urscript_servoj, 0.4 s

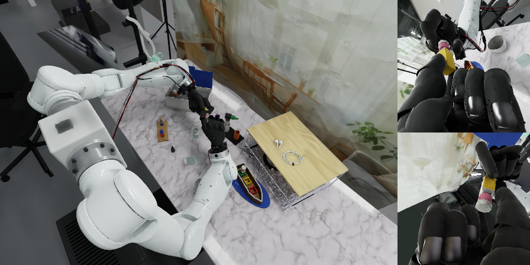R joints -75 -74 59 -70 -99 -16 -73, 437 26 274, 16 97 -16, -22 -12 -97, 31, tips -1 -123 193, 17 -153 191, 11 -119 114, 15 -111 103, 21 -115 96. L joints 46 -53 -45 -68 -38 34 -61, 460 66 262, -33 -89 32, 16 -38 -91, 16, tips -22 142 198, -17 157 197, -11 118 119, -7 114 105, 2 117 92. Camera 42 -428 964, 37 47 -80, 79 -61 0
servoj([-1.3084, -1.2976, 1.0305, -1.2274, -1.7276, -0.2794, -1.2725]) # right
rq_move(169) # right
set_thumb([-0.001, -0.123, 0.193]) # right
set_index([0.017, -0.153, 0.191]) # right
set_middle([0.011, -0.119, 0.114]) # right
set_ring([0.015, -0.111, 0.103]) # right
set_little([0.021, -0.115, 0.096]) # right
servoj([0.8050, -0.9300, -0.7783, -1.1819, -0.6641, 0.5981, -1.0606]) # left
rq_move(209) # left
set_thumb([-0.022, 0.142, 0.198]) # left
set_index([-0.017, 0.157, 0.197]) # left
set_middle([-0.011, 0.118, 0.119]) # left
set_ring([-0.007, 0.114, 0.105]) # left
set_little([0.002, 0.117, 0.092]) # left

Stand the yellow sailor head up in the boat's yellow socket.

rq_move(255) # right
set_thumb([0.006, -0.128, 0.191]) # right
set_index([0.019, -0.146, 0.184]) # right
rq_move(155) # left
set_thumb([-0.023, 0.141, 0.199]) # left
set_index([-0.017, 0.157, 0.198]) # left
